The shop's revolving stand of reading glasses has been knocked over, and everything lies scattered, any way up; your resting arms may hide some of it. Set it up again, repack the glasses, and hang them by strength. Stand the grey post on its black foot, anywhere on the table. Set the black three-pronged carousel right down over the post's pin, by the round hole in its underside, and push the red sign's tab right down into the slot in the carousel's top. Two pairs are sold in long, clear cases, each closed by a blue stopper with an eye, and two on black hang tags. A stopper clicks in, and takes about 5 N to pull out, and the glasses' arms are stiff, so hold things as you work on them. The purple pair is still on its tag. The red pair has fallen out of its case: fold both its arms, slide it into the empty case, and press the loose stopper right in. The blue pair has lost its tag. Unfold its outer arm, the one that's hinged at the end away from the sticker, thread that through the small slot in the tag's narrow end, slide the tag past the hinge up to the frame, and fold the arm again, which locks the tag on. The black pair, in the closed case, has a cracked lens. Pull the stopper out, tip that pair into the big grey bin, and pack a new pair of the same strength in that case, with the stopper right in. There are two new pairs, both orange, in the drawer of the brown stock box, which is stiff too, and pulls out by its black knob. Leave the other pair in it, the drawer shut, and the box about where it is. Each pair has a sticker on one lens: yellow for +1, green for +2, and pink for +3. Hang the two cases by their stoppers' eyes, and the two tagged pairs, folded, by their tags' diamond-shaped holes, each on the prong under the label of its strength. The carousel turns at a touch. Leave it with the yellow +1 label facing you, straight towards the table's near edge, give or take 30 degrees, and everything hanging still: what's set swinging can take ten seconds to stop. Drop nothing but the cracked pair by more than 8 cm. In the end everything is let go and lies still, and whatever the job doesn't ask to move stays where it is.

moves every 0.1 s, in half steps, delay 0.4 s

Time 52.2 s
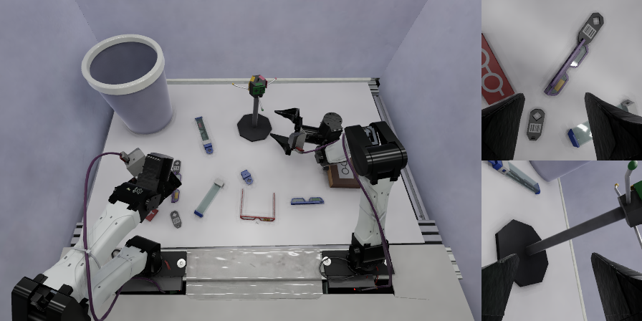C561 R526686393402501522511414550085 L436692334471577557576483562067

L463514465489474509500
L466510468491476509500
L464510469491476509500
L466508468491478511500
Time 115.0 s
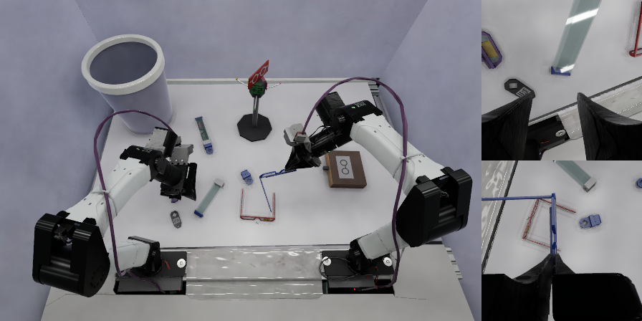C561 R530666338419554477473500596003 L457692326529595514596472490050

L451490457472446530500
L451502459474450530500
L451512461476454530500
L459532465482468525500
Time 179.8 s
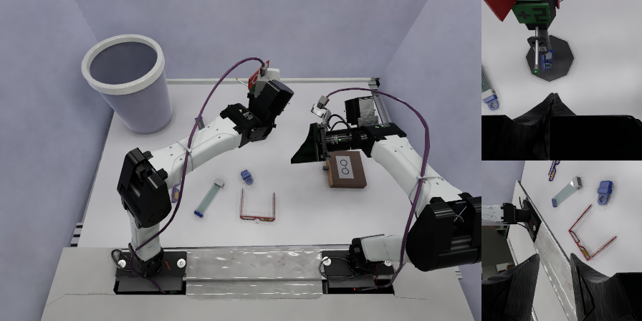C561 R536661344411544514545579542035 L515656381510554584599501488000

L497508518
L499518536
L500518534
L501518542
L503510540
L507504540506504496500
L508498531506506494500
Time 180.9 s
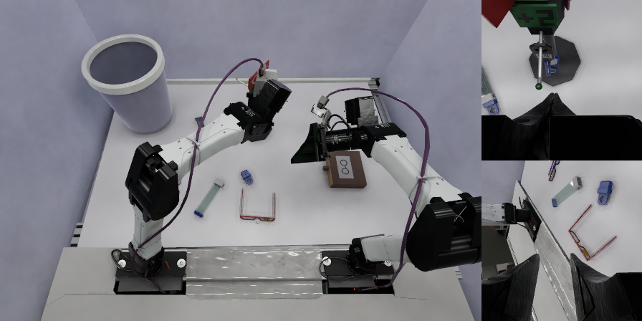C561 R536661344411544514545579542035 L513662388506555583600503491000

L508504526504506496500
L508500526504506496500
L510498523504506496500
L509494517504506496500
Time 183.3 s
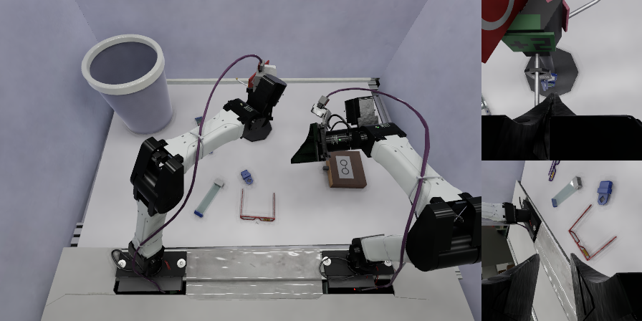C561 R536661344411544514545579542035 L514664395511554584599501487000

L467486490502522500500
L468478494504526498500
L468476498504528496500
L470478500504530498500
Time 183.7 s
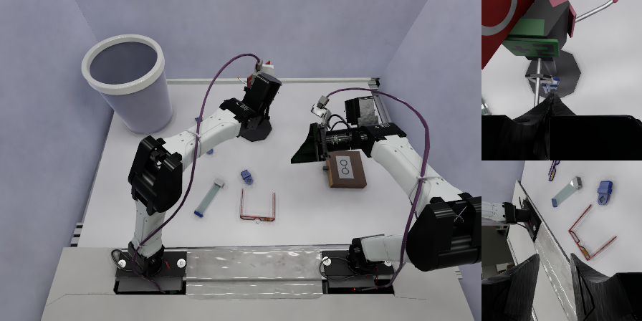C561 R536661344411544514545579542035 L513666396514555583599501483000

L472482502502534498500
L474486502502536498500
L476488502502540498500
L478490504502540498500
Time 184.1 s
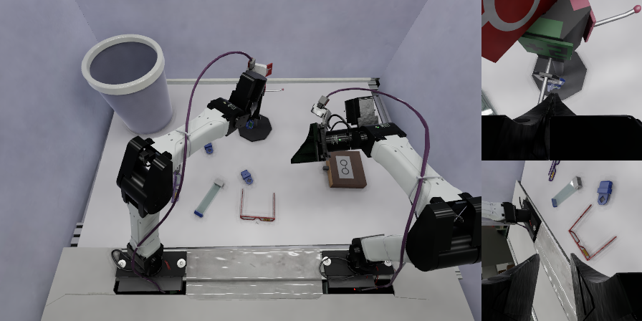C561 R536661344411544514545579542035 L507665398523554581596501472000

L482488503502542498500
L486486507502544498500
L493486509502544498500
L497486514502544498500
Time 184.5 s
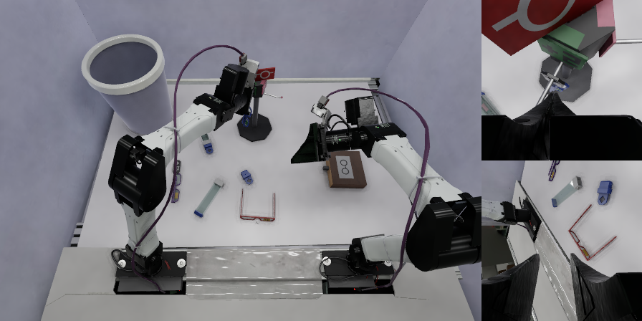C561 R536661344411544514545579542035 L502665401533555577592501460000

L503492518500544498500
L507512514496544500500
L507528510490542503500
L508532503488540505500
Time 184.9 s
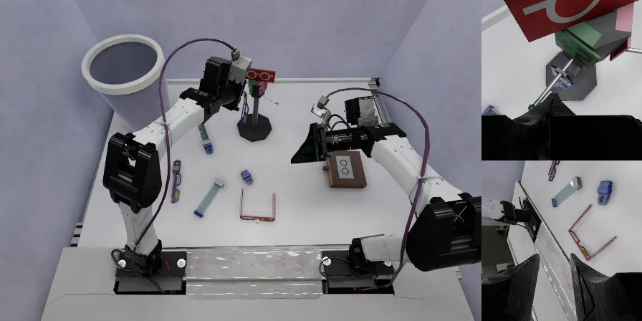C561 R536661344411544514545579542035 L498663405546553571584501445000

L510526503488538503500
L512522499490536503500
L512522495490534503500
L511526491488530503500
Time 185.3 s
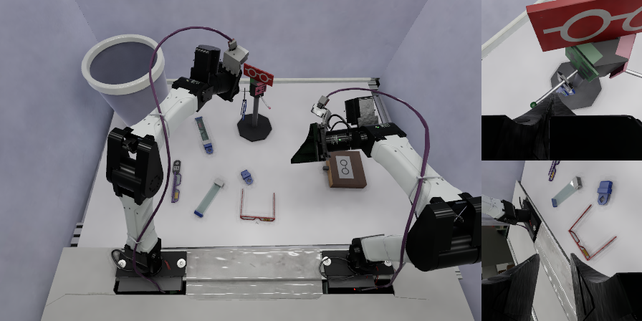C561 R536661344411544514545579542035 L498660411558550564573502432000

L511526489488528501500
L509526487486524501500
L507526485486520501500
L505524484486516501500
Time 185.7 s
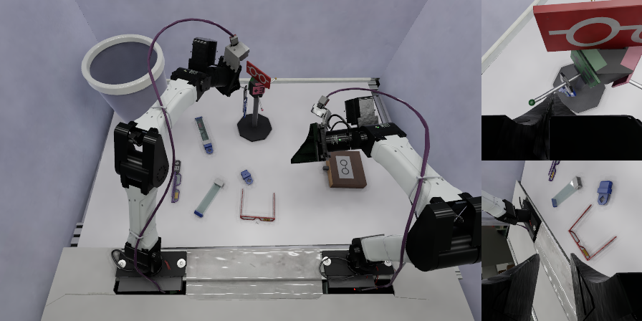C561 R536661344411544514545579542035 L499660415567550555562504422000

L505524482486514501500
L503524480488510501500
L503524480488508501500
L504524470488506499500
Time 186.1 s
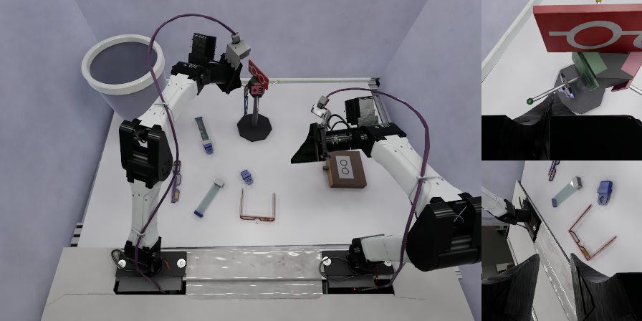C561 R536661344411544514545579542035 L500660416570550550556504417000

L505522460488506499500
L484508449488504499500
L466478440492504499500
L449434437
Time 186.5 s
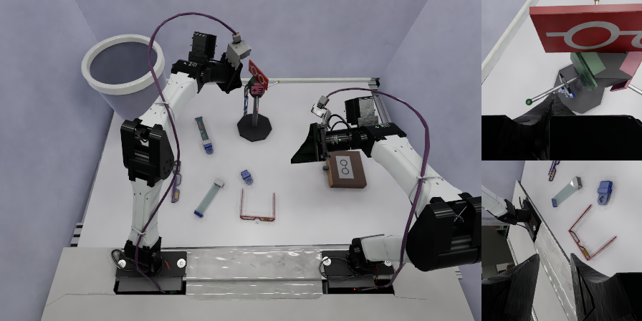C561 R536661344411544514545579542035 L500660416572551547553504415000

L437402436506502496500
L454414445506502496500
L477448456
L497486464496506498500
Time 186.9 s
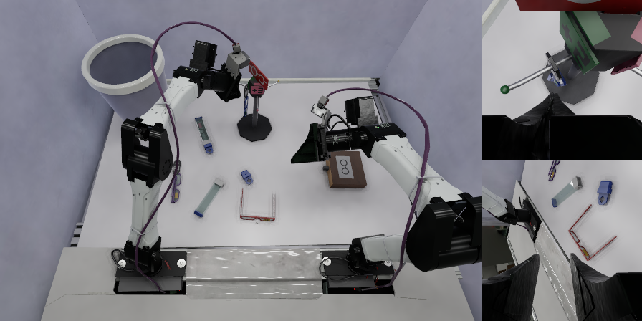C561 R536661344411544514545579542035 L497667411571556542553498415000

L502514468490506501500
L504516470490506501500
L504514472490504501500
L504508476492504499500
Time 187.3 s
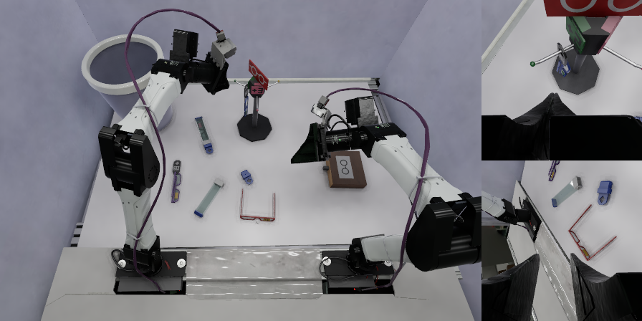C561 R536661344411544514545579542035 L490654409571551548554503416000

L503496482
L503484490
L504480494
L502482498
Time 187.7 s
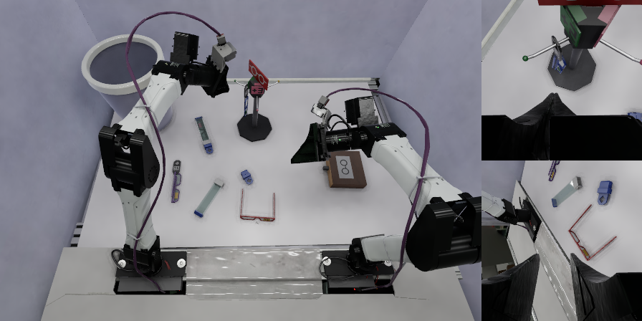C561 R536661344411544514545579542035 L490657407572554545553500415000

L502488500
hold
L502504504
L502506504
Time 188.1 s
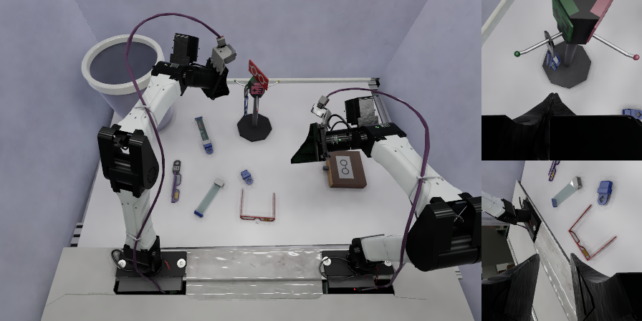C561 R536661344411544514545579542035 L490656405573554543552498415000

L502506504
L502506504
L502504504
L502504504
L500504504
L500504504
L500504504
R523512506503500490514 L511518479500504500520
R543524515505502480514 L521530452502508498520
R564536521506502471511 L529542428502514498518
R556528520506502473500 L526514438506512496500
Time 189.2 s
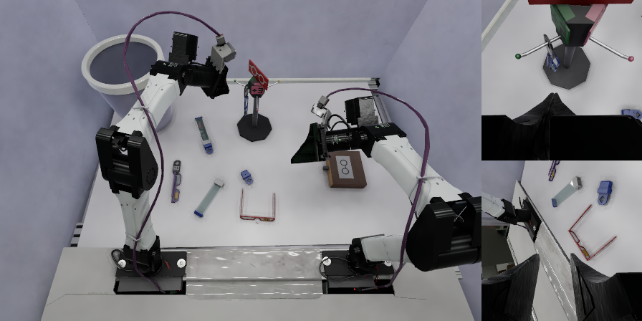C561 R536661344411544514545579542035 L490655404573553543552499414000

R557530516508498469500 L528488448513514491517
R559532512508496467500 L528484450517514489517
R569534517509498463500 L531502434513516489512
R559530514508498469500 L528504444511514491500
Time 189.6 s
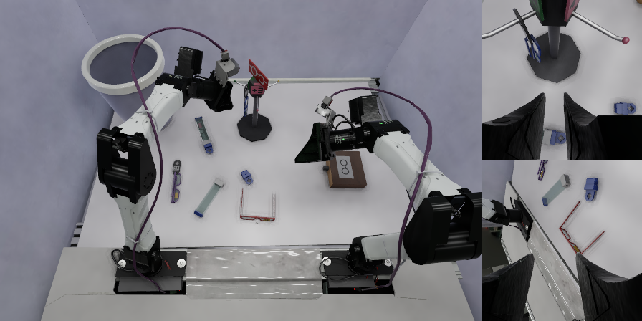C561 R543665347416551516553575540049 L493666395574557536548494413020

R561530514506498468500 L532504444511514491500
R563530515508496467500 L530504444511514491500
R574534521507498463500 L529514432509516491500
R561528516506498470500 L526504446509514491500
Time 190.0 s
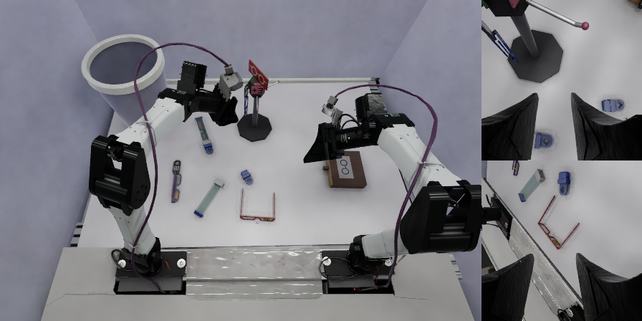C561 R550669349422560518562567541049 L497668387577554534543495410036

R565530515506498468500 L534506449509514491500
R570530519507496463500 L541508451511514489500
R578534524507498461500 L546518445509516489500
R586538526507498457500 L560520448507516489500
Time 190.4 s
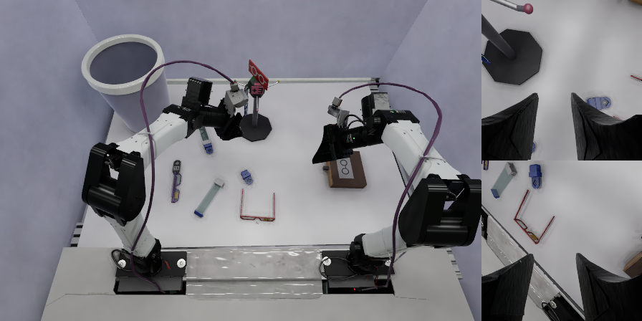C561 R558674351431570520571557542049 L501673377580552529536495407036

R590540528507498455500 L572516463507514489500
R588538528509498457500 L574514475507512489500
R587534532511498457500 L579522488505510492500
R587532534513498457500 L580540498500508496500
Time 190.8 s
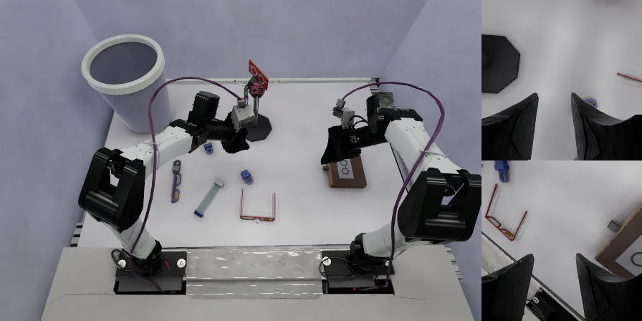C561 R569681354444580522580544542049 L508679366584550522528496404036

R587534534511498457500 L583552506498506498500
R570528527508498465500 L563536513
R570532525506498466500 L568514523506500496500
R572534523506498466500 L574504529508500493500
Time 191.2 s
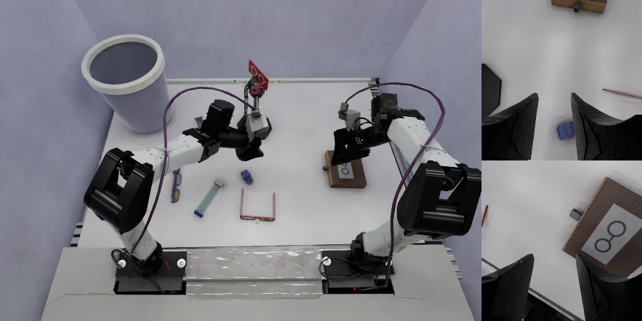C561 R580686357459588525586528542049 L521679361588544516518499402036

R580538526505498462500 L591508532508502493500
R570534519504500468500 L574514525506502496500
R549528509502498476500 L572524519504502498500
R528518500501498484500 L572522521504502496500
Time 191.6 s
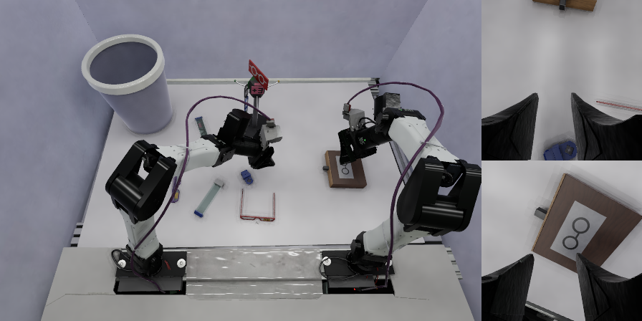C561 R587690360471592528589516542049 L529686359588545511514496401036

R518512497499496490500 L588520528506502496500
R514508495497496492500 L574518523504502496500
R510508495498496494500 L573522517504502498500
R510508493498498494500 L573524517502502496500
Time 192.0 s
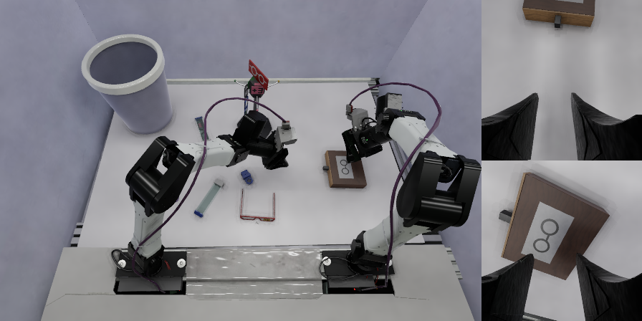C561 R595693364482594530591504541049 L541689359590544507509497400036

R508508493 L584522522504502496500
R506508494 L572524519
R504504496 L561526514502500498500
L549522514502500500500
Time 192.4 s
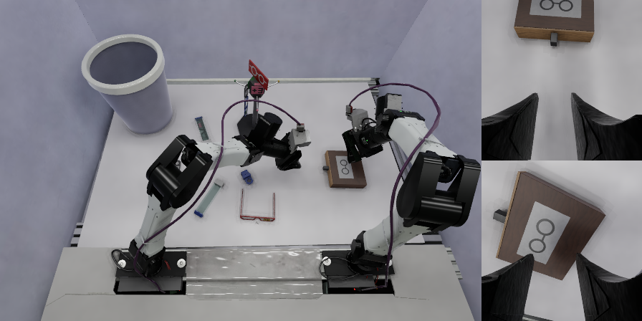C561 R596694364485594531591501542049 L553693360591542503504498400036

L546516521
L541518519502498500500
L533522514
L525524510498498502500
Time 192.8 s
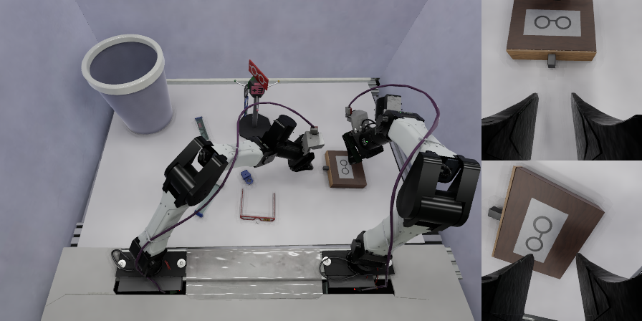C561 R597694363486594530590500543049 L563696360592540500501499400036

L521526511
L519524511
L519522511496498504500
L519522509
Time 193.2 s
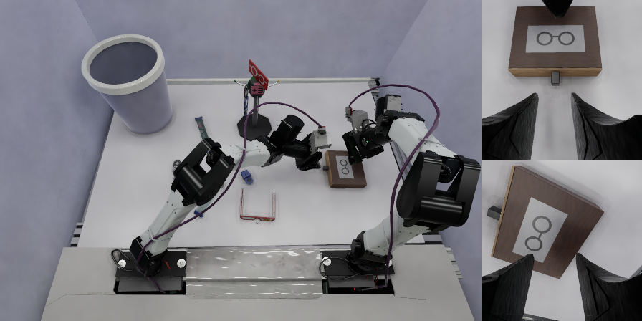C561 R597694363486594530590500543049 L570696361593538499499501400036

L515520507496498504500
L506522506496498504500
L502520506496496506500
L501518508496496504500
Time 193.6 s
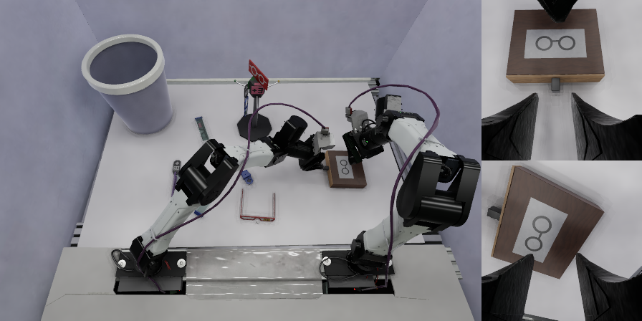C561 R597694363486594530590500543049 L573697361593537498498501400036

L501518508496496504500
L503516508
L501516508
L498514506
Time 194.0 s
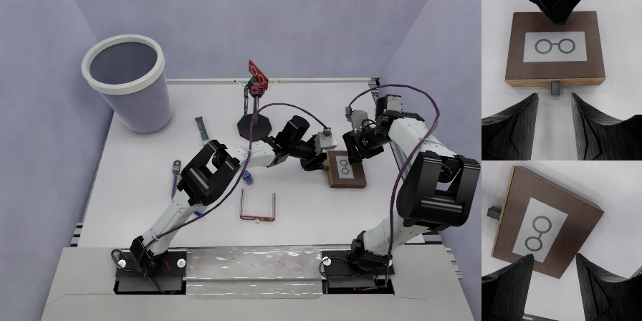C561 R597694363486594530590500543049 L574698361593538498497500400036

L498508504
hold
L500496504
L500496502
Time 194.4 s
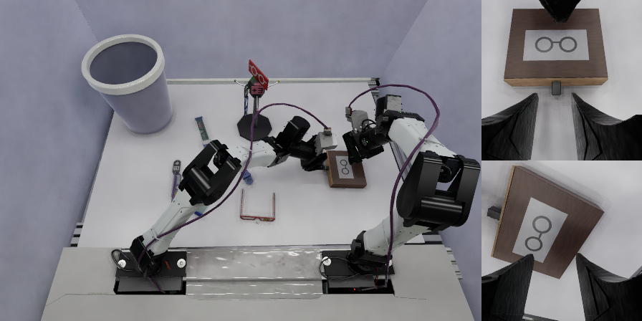C561 R597694363486594530590500543049 L574700362592539498498499400036

hold
hold
hold
R500516498 L510510497502502498500
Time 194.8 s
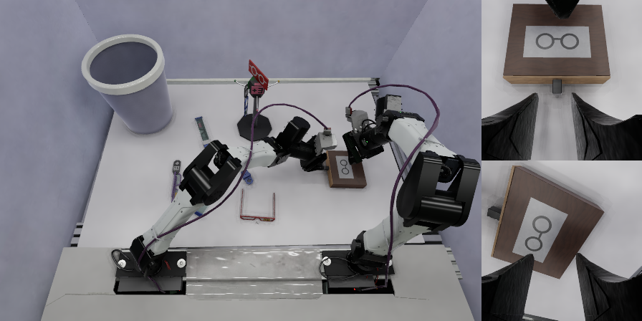C561 R597694363486594530590500543049 L574700362592539499499499400036

R502530494 L520524495504502498500
R502530494 L520524495
R502532496500502498500 L520528495504502498494
R502528504 L518520495506502496494
R502524506 L518506503506500494495
R502526504 L516496505508500493500
R502522506 L514490505506500494500
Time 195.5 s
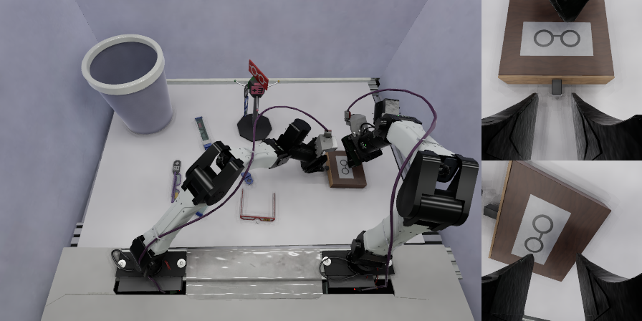C561 R597698361486595528591501542049 L575704361591540498499498400035

R502520506 L512486503506500494500
R502520506 L510486501506502494500
R502520504 L510488501506502494500
R502522504 L510490501506502494500
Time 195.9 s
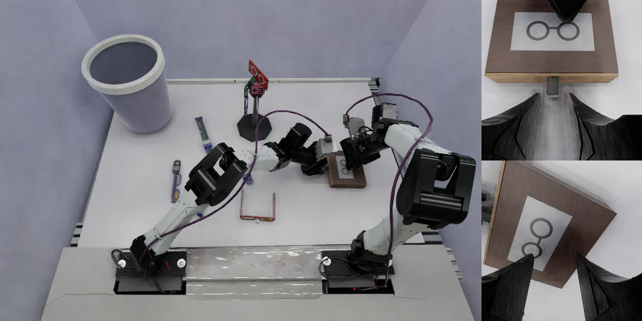C561 R597702361486595528591501542049 L576708361591541498499498400031

R502520504 L508490499504502496500
R502520504 L506494500
R502520504 L504498500
R502520504
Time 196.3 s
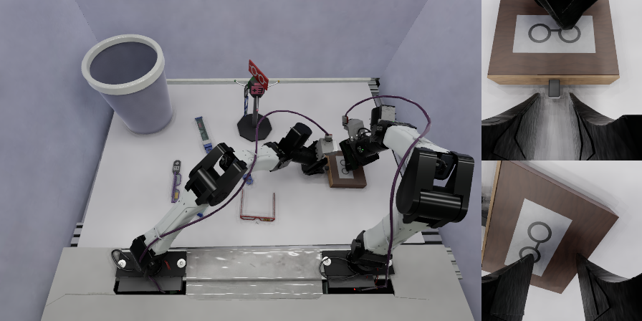C561 R597703361486595529591501542049 L576707361592540499499499400031

R502520504
R502520504 L498504498
R502520504
R502520504
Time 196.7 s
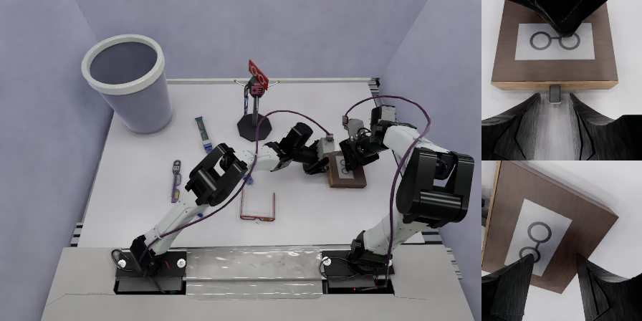C561 R597703361486595529591501542049 L577705361592538499499501400031

R502520504
R502520504
R502520504
R502520504
R502520504
R502520504 L498502498500500500470
R502520504 L498500498500500500470
R502520504 L498500498500500500481
R500520500 L498502500500500500490
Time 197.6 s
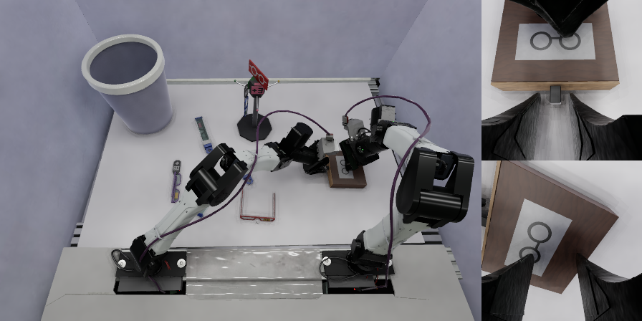C561 R597703361486595529591501542049 L577706361592538499499501400031

R500520500 L498502500500500500489
R500520500 L498502500500500500489
R502520500
R500520500
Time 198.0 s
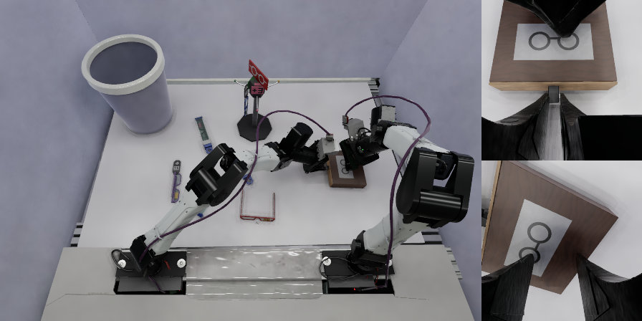C561 R597703362486595529591500542049 L577706361592538499498500400012

R500520500
R500520500
R500520500
R500520500
R502520500
R500520500
R500520500
R500520500
R500520500
R500520500
R500520500
R500520500 L488502499
R500520500 L478502500
R500520500 L462502499
R500520500 L448502496
R500520500 L435502495496500506490
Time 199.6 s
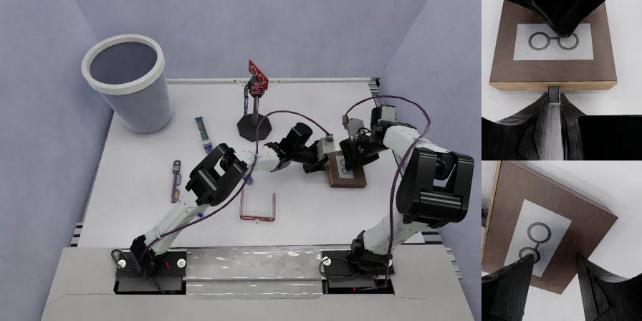C561 R597703362486595529591500542049 L577706361593538498498501400012

R502520500 L433502495496502506490
R502520500 L433502495496502506490
R502520498 L433502495496502506490
R502520498 L435502495496502506490
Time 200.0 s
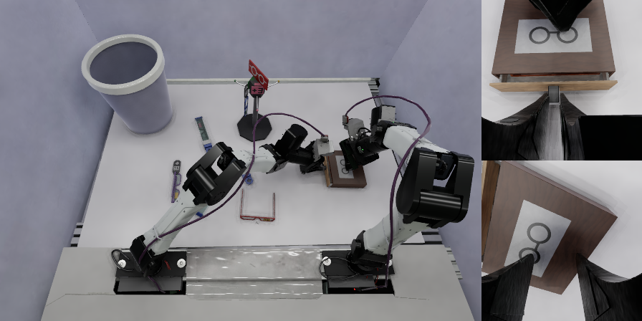C561 R597703362486594530591500542049 L573706361594535499499502400012

R502520500 L442502496496502506490
R502520498 L450502496496502506490
R502520498 L464500495496502506490
R502520500 L468500496496502506490
